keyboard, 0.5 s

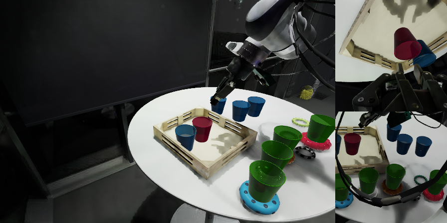R 166 280 572, -53 85 -1, -21 -14 -97, 27. Camera 448, -2 49 87, 100 4 0

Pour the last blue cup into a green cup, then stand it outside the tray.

> a48 f11 s15 q10
